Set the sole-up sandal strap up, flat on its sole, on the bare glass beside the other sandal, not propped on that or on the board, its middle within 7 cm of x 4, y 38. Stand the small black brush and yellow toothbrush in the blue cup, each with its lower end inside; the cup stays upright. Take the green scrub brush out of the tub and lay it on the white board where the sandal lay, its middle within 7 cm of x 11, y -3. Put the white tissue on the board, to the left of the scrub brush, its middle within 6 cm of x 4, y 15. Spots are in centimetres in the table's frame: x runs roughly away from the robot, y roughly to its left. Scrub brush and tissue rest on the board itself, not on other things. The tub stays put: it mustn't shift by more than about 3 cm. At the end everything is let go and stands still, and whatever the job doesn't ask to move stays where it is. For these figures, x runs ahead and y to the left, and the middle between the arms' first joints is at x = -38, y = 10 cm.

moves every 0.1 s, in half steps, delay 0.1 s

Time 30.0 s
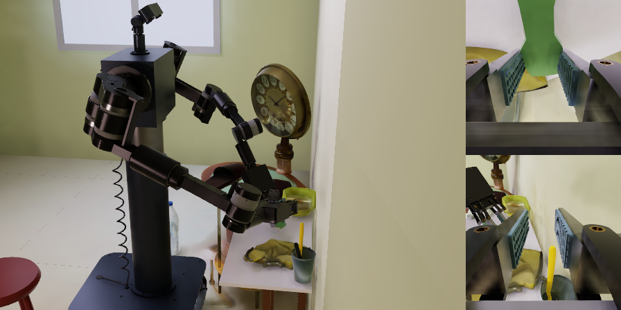C520 R539656586546526585589489455026 L538706649541577450581495558033

hold
L508518501500498500490
L514534502502494502490
L508534503
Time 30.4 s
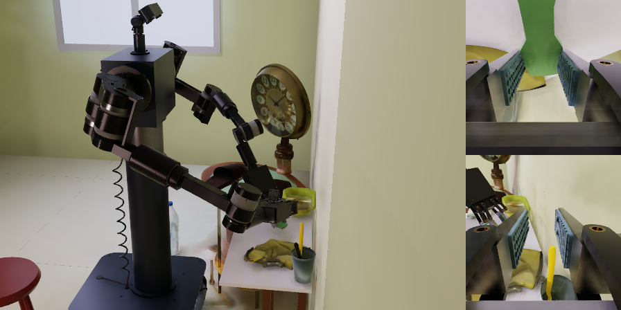C520 R539656586546526585589489455026 L540708649542577451580494559033

L500524498
L500514500500500500522
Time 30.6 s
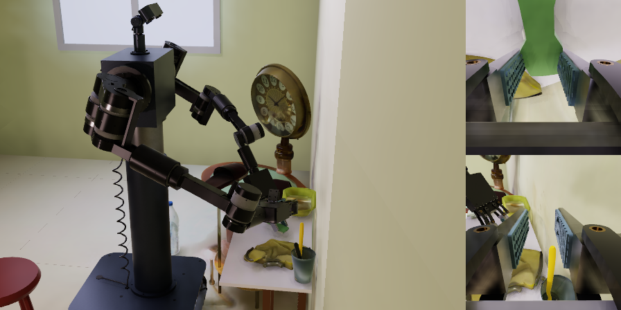C520 R539656586546526585589489455026 L541711649542577452580494560033

L500506500500500500522
L500502500500500500521
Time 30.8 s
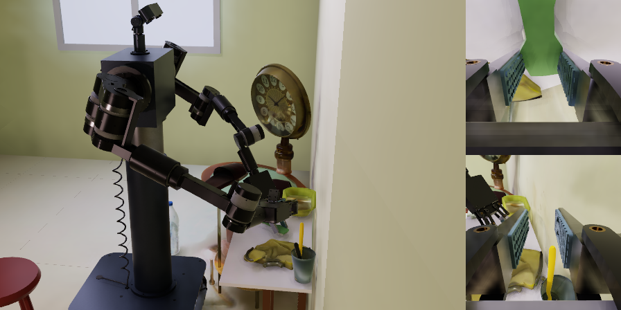C520 R539656586546526585589489455026 L541712649542577452580494560039

L500500500500500500508
hold
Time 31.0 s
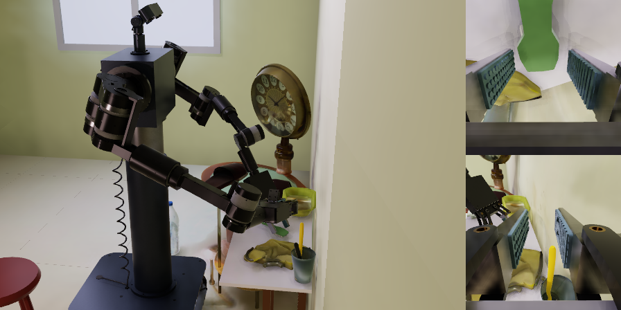C520 R539656586546526585589489455026 L541713650542577452580494560052

hold
L485470514
L471438529
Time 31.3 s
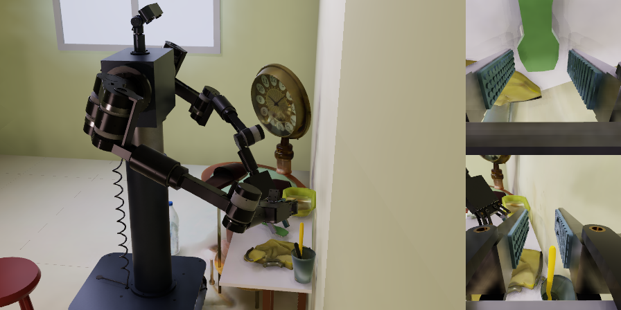C520 R539656586546526585589489455026 L540712650541577452580495560052

L469418544
L467410548500502498500
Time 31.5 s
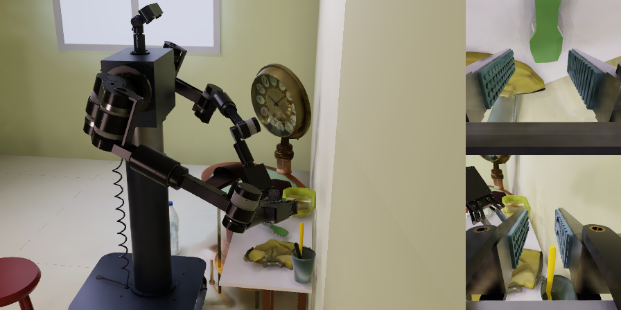C520 R539656586546526585589489455026 L536704653541577452580495560052

L469412546
L470416541
